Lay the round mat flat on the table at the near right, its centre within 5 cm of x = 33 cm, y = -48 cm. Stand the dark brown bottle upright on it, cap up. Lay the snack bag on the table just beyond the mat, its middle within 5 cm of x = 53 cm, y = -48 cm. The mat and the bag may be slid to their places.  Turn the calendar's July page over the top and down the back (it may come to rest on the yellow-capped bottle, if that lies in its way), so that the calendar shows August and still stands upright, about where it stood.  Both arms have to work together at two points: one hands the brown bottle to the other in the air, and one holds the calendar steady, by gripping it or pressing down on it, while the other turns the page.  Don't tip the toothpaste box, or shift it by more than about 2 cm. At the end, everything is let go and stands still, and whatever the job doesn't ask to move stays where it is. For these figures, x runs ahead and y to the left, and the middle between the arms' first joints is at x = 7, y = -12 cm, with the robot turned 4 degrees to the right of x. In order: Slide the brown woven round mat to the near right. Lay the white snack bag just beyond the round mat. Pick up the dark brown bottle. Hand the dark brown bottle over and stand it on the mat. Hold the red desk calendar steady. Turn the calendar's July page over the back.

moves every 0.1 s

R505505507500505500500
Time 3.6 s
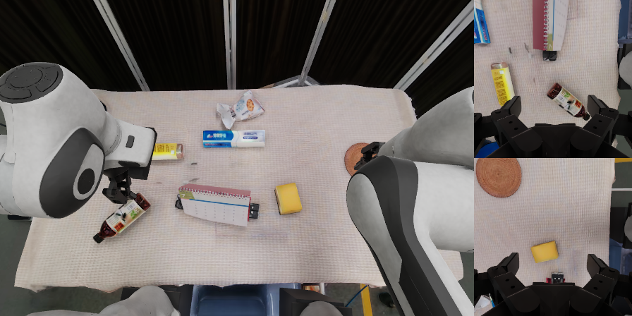C568 R567640288499600502490502401085e556557169 L441643295499600498492498400085e431557178

R510509514500510501500
R523520532500522502500
R535531548499532503500
R544541561498540504500
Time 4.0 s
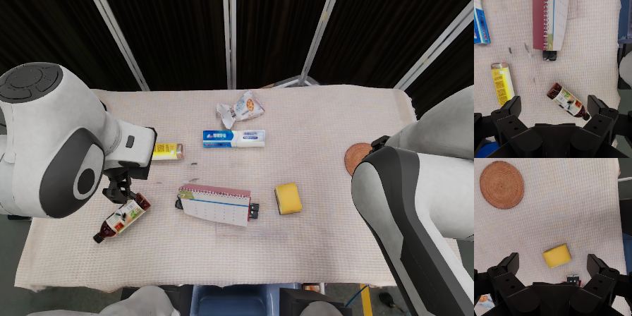C568 R573644295499600505471505405085e556555176 L441643295499600498492498400085e431557178

R549548568497544505500
R552552570496546505486
R554554570494547504486
R556554569493547503474
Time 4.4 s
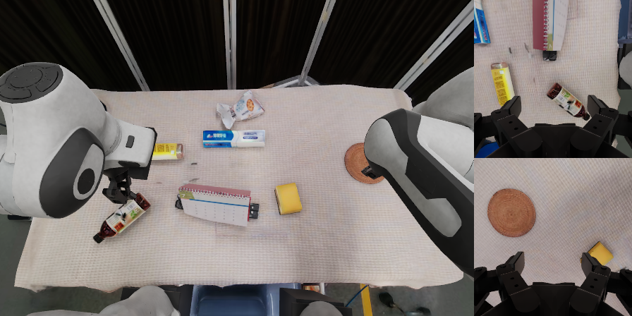C568 R588656312498600504432502427071e559549202 L441643295499600498492498400085e431557178

R558554568493547503483
R556551567494548502479
R555549565495549501487
R551545563497550500500
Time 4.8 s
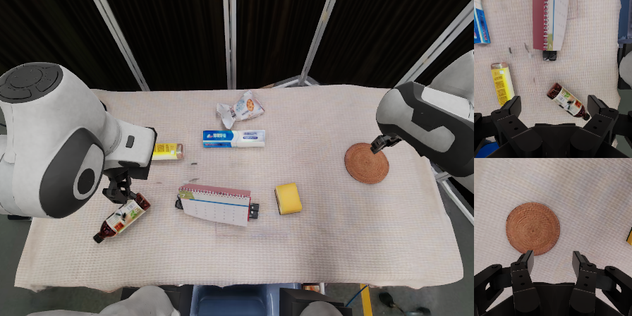C568 R604669328498600500406498466050e567553228 L441643295499600498492498400085e431557178

R549542562498551500500
R545542558499552499500
R543543556500553499500
R537551550500547499500
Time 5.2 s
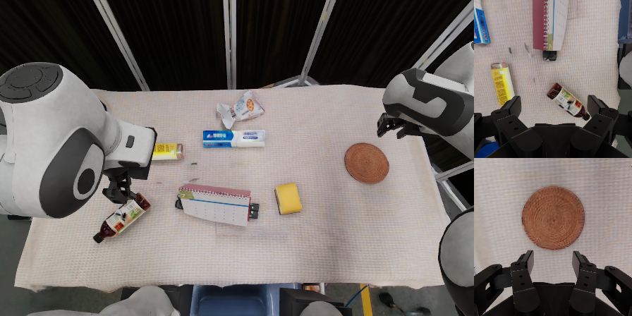C568 R617679342499600500401499516050e574561246 L441643295499600498492498400085e431557178

R531558545500540499500
R522562535499526499500
R515563527499515500500
R509552520500508500500
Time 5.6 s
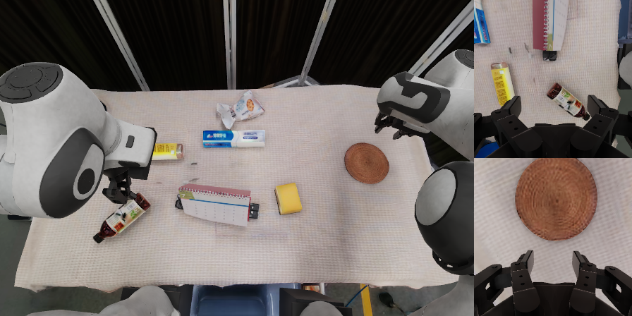C568 R623695350500600499408500540050e578571258 L441643295499600498492498400085e431557178

R506541515500505500500
R504524511501504500500
R503513509501503500500
R502506507
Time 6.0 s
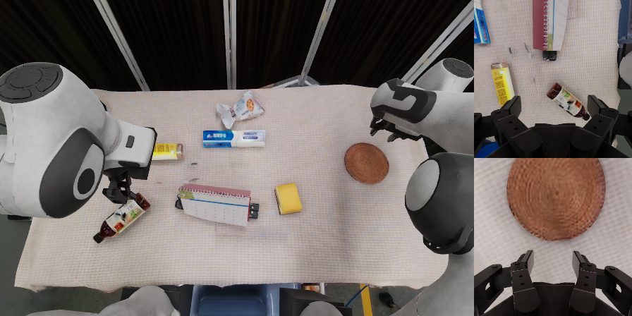C568 R624702352500600499409500541050e580576263 L441643295499600498492498400085e431557178

R502504506
R501505505
R501505504
R501506503
R501506503
R501506503
R500506503
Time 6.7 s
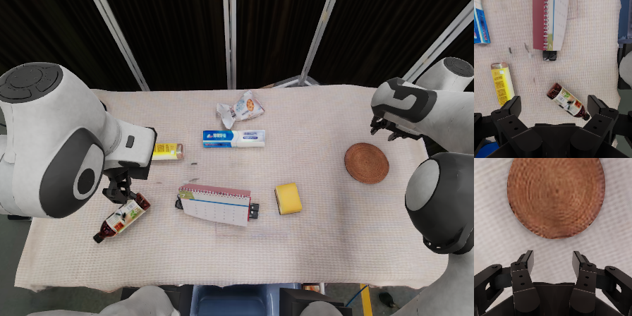C568 R624701352500600499409500542050e580576263 L441643295499600498492498400085e431557178

R500506503
R501506503
R501506503
R501505503
R501515507
R501524510501502500500
R500533511
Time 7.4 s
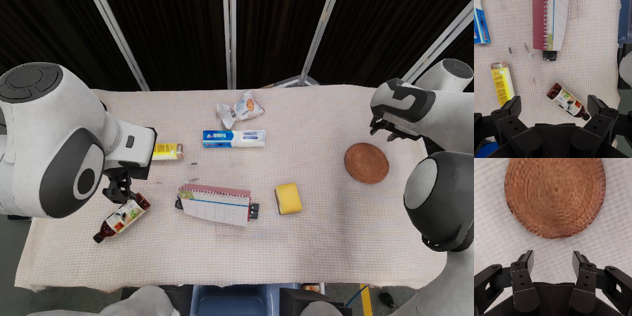C568 R625704353499600500409500542050e580577264 L441643295499600498492498400085e431557178

R500539510502501501500
R499536509
R499530507
R499522507
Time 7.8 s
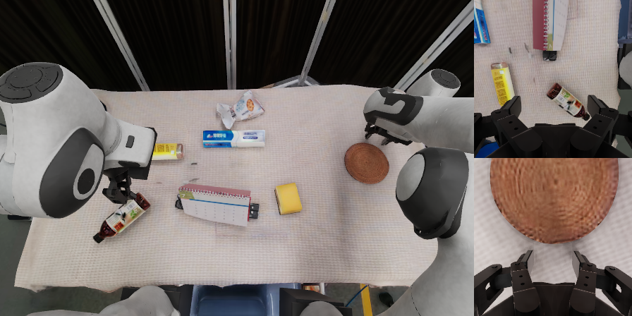C568 R625713353500600500410500544050e581582267 L441643295499600498492498400085e431557178

R499516506
R498510506
R498507506
R495503498
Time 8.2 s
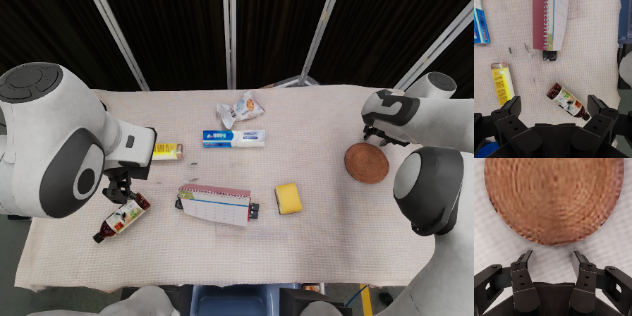C568 R625715354500600500410500544050e581583268 L441643295499600498492498400085e431557178

R492499491
R489499486
R486499481
R484497476501498501500
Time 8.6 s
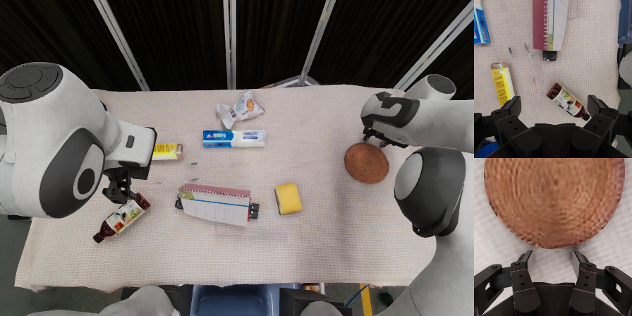C568 R624715352500600501410500544050e581582268 L441643295499600498492498400085e431557178

R482497472
R481497470
R480497469
R480497469
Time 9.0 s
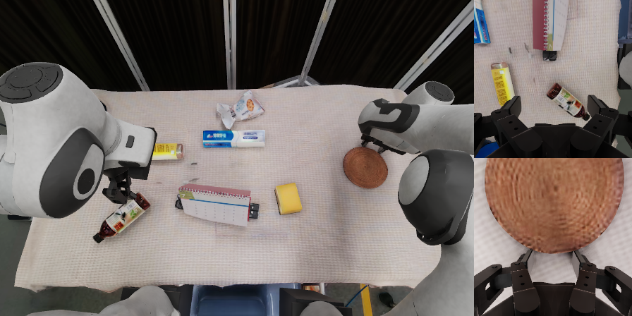C568 R621715346500600501410500544050e580579265 L441643295499600498492498400085e431557178

R481497468
R481497468
R481497468501499500500
R481497468
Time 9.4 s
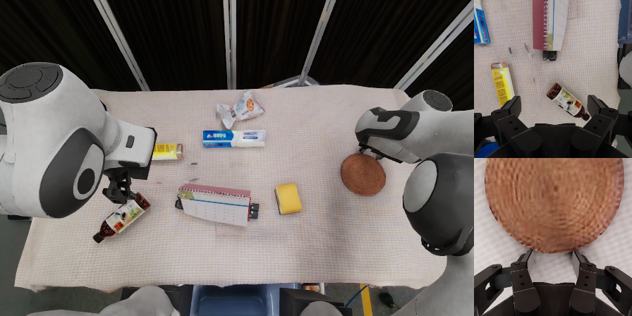C568 R619715340500600501410500544050e579575263 L441643295499600498492498400085e431557178

R481497469
R481497468
R482497468
R483497468
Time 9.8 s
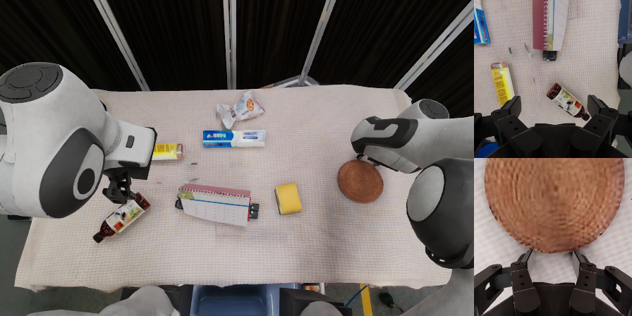C568 R615715334500600501410500543050e577572260 L441643295499600498492498400085e431557178

R483497468
R483497468
R483497468
R483497468
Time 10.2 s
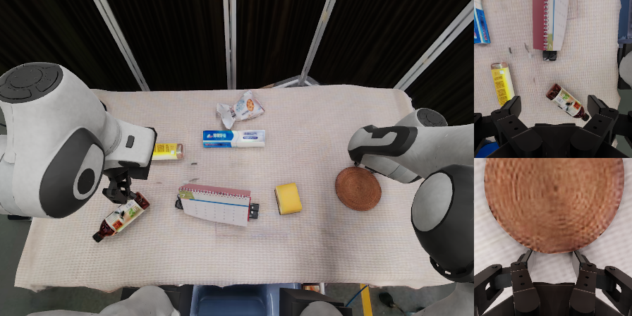C568 R612715327500600501410500543050e576569256 L441643295499600498492498400085e431557178

R483497468
R483497468
R483497468
R483497468
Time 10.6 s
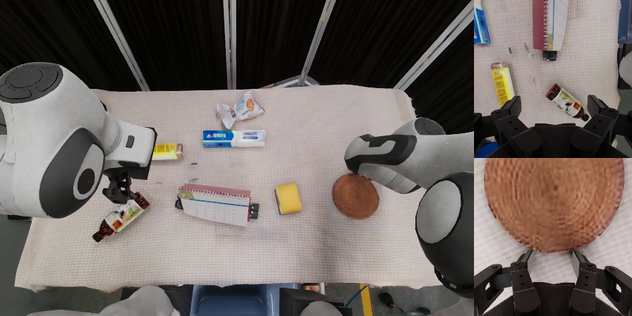C568 R608715320500600501410500544050e574566253 L441643295499600498492498400085e431557178

R483497468
R483496468
R483496468
R483496469
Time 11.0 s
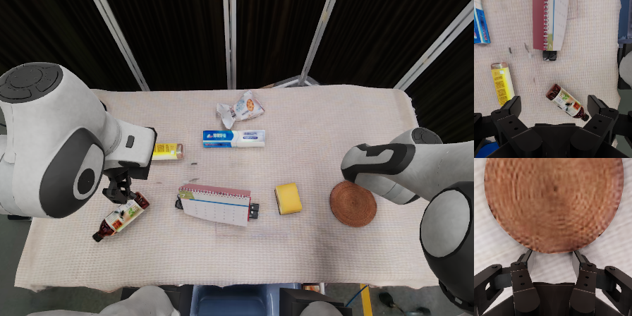C568 R605715314500600501410500544050e573563250 L441643295499600498492498400085e431557178

R484497469
R484497469
R484496469
R484496469
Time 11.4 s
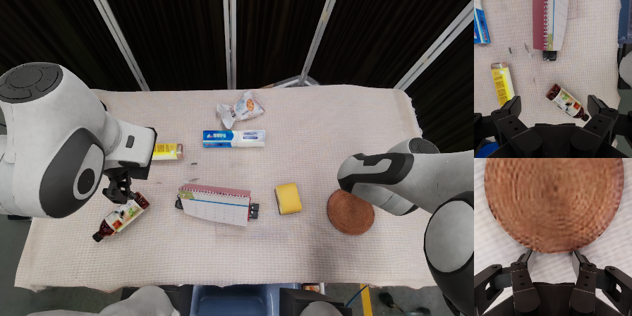C568 R602715307500600501410500544050e572561247 L441643295499600498492498400085e431557178

R483496469
R483496470
R483497470
R485497472
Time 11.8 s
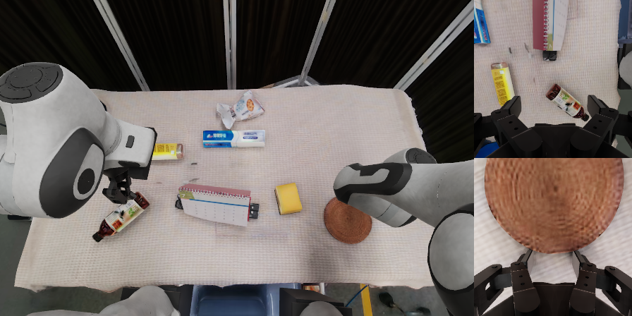C568 R599715301500600501410500544050e571559244 L441643295499600498492498400085e431557178

R486498474
R489498480
R491498486
R496498491499499500500
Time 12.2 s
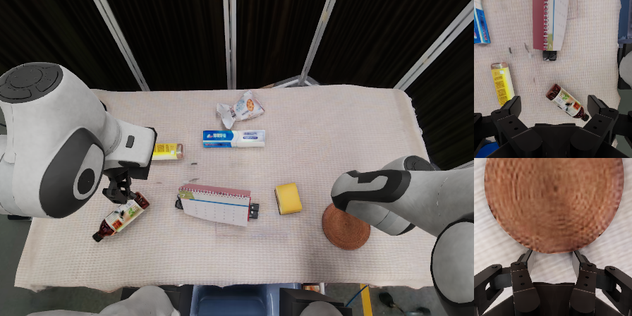C568 R597715297500600501410500544050e570558243 L441643295499600498492498400085e431557178

R499498495
R500498496
R499498496
R498498496
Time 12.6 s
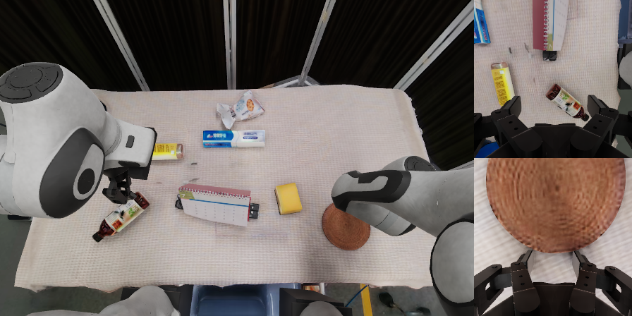C568 R597715297500600501410500544050e570558242 L441643295499600498492498400085e431557178

R498498496
R497498496
R497498496
R498498496
R498498496
R498498496
R498498496
R498498496
R498499496
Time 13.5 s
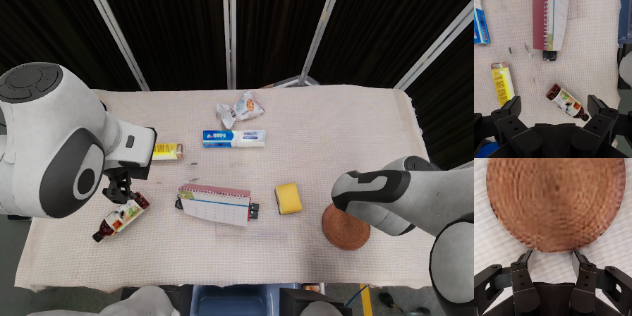C568 R597715297501600501410500544050e570558242 L441643295499600498492498400085e431557178

R498499496
R498488496
R498478497
R489460506499494501500
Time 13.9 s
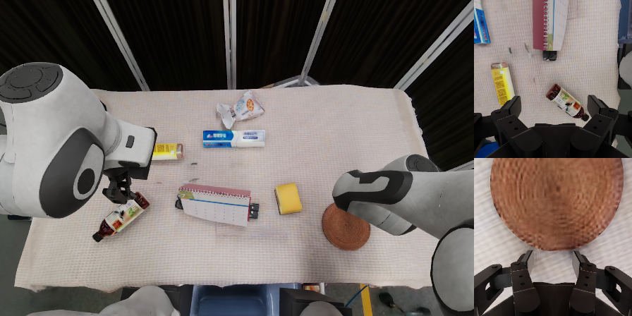C568 R597713297500600500409500542050e569557240 L441643295499600498492498400085e431557178

R481445515499490501500
R466452531500477500500
R456464543500465500500
R447484554500456500500
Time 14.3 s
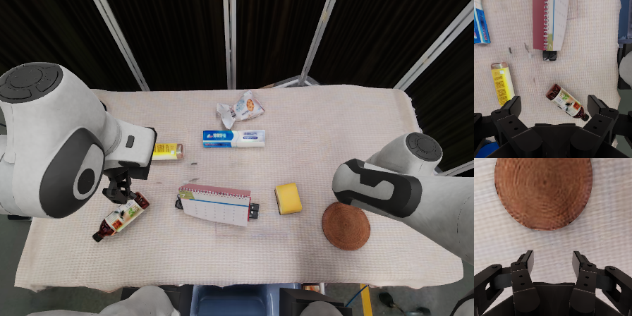C568 R590700304500600501403499525050e566553229 L441643295499600498492498400085e431557178

R442501560499451499500
R440510564498449499500
R439516567498448499500
R438517569497451499512
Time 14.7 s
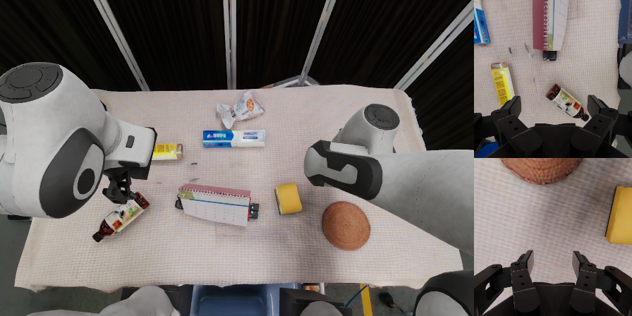C568 R568697322499600502405500468051e561555236 L441643295499600498492498400085e431557178

R436515570497455499512
R433512570498458499519
R431510569498459499510
R430508568498459499520
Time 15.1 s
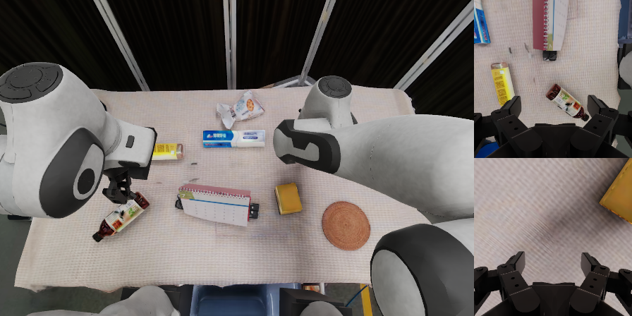C568 R548697339500600502428501431071e556561248 L441643295499600498492498400085e431557178

R429507568498459499511
R429507570498457500513
R429507571498455500506
R429507573498452500500
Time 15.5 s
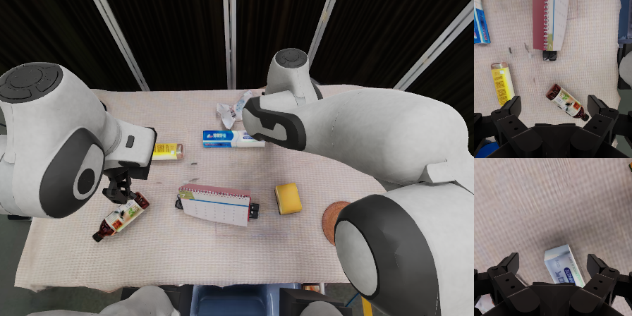C568 R526694356500600501465501406085e552569258 L441643295499600498492498400085e431557178

R429506574498450500500
R431508573499450500500
R433510572499450500500
R447524560499461501500
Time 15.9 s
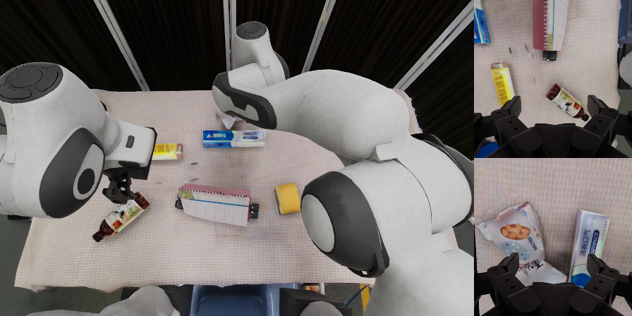C568 R506692373501600501516501401085e546582270 L441643295499600498492498400085e431557178

R460537549498472501500
R478544535498485501500
R489543525499492501500
R496532518499497501500
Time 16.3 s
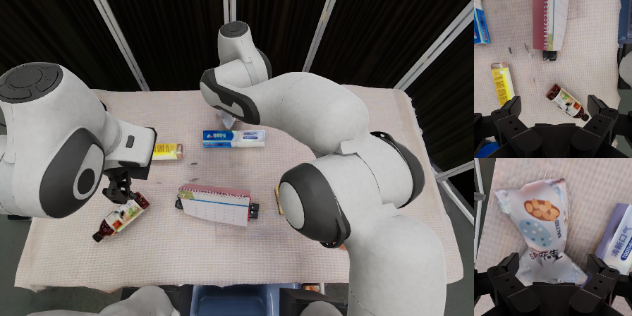C568 R498699380501600500533500406085e542594277 L441643295499600498492498400085e431557178

R498519514
R498510511
R498505509
R498505507
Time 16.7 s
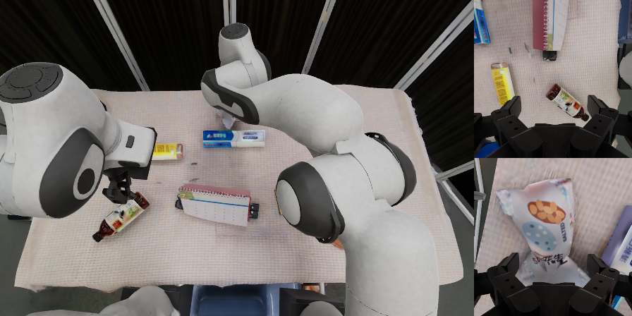C568 R498702382501600500534500406085e542598278 L441643295499600498492498400085e431557178

R498507506
R498508505
R498509505
R499509505
R499509505
R499509505
R499509505
R499509505
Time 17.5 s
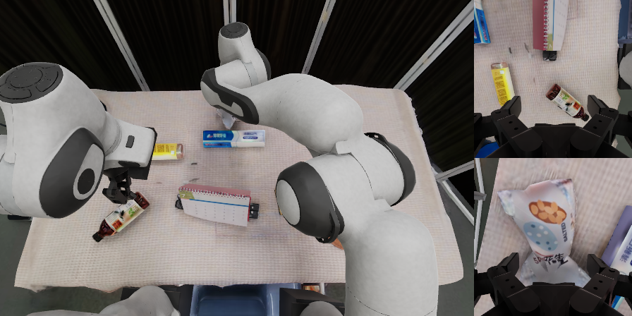C568 R498702382501600500534500406085e542598278 L441643295499600498492498400085e431557178

R498508505
R498506504
R499503503
hold
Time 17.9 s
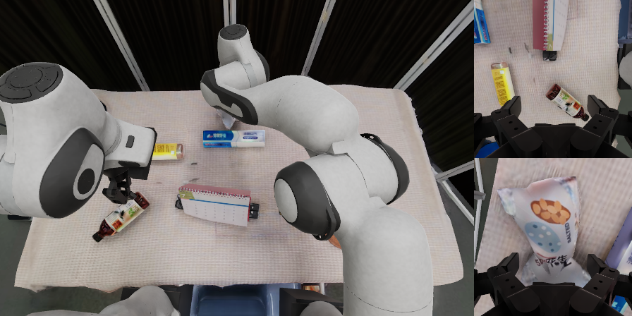C568 R498705383501600500534499406085e541601280 L441643295499600498492498400085e431557178

hold
hold
hold
hold
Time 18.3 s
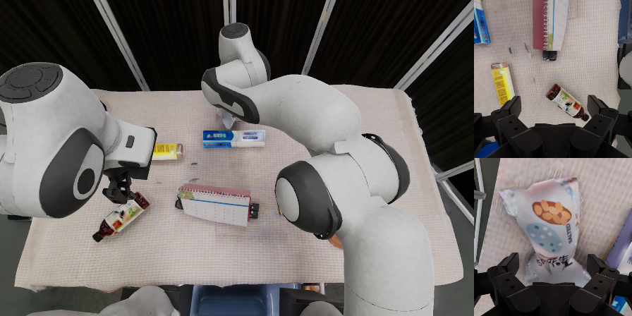C568 R498704384500600500534499406085e542601280 L441643295499600498492498400085e431557178

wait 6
R500506502502500500500
R499512505504499500500
R500519505504499500500
R499524505504499500500
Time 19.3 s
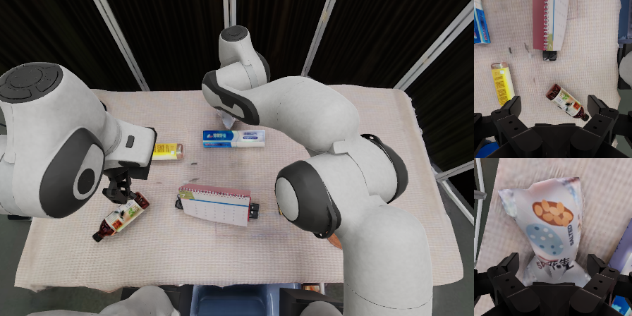C568 R498707384501600500535500406085e542603280 L441643295499600498492498400085e431557178

R500526504503500500500
R500525504503500500500
R501522504503500499500
R501518505504500499500
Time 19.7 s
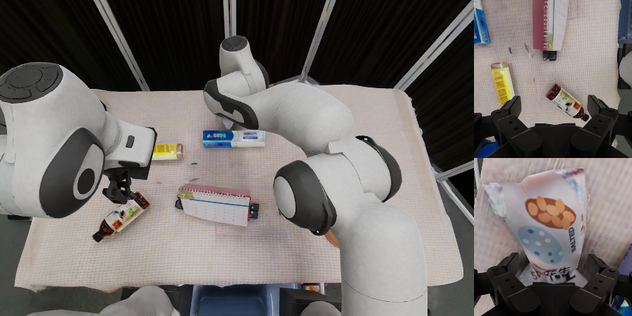C568 R498713383501600500535500406085e542606281 L441643295499600498492498400085e431557178

R501511506504501499500
R500506506504501500500
R499501503501501500500
R498499500499501501500
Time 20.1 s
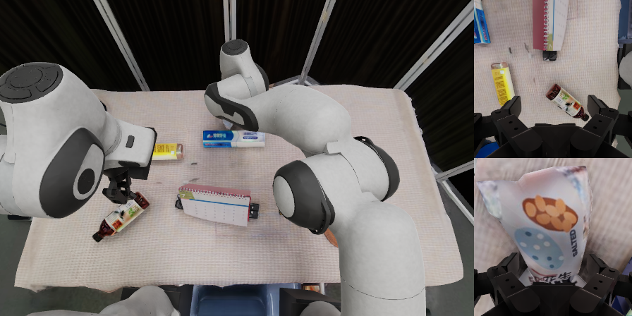C568 R498716383501600500535500406085e542607282 L441643295499600498492498400085e431557178

R498499500
R498499500
R498499500
R498499501
R497499500
R497500500
R497500500
R497500500
R497500500
R497500500
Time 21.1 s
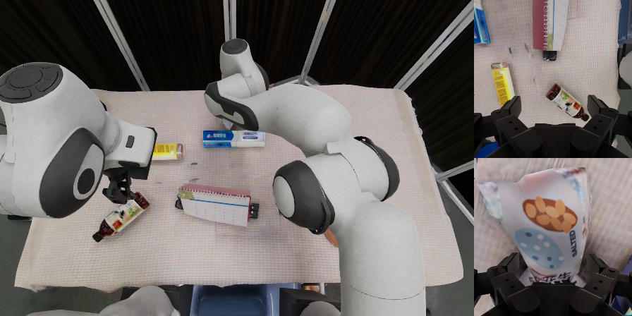C568 R498716383501600500535500406085e542607282 L441643295499600498492498400085e431557178

R497500500
R498500500
hold
hold
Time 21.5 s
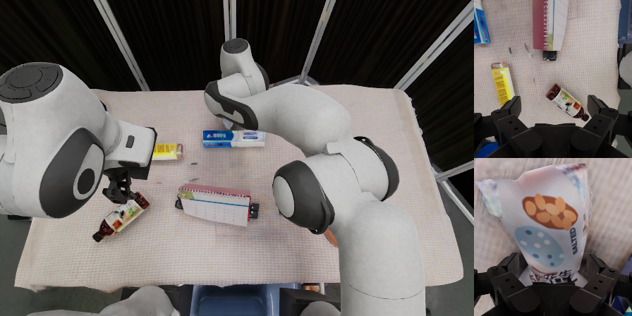C568 R497716383499600499534500406085e542607282 L441643295499600498492498400085e431557178

hold
hold
R500499501501500499460
R501499501501500499460
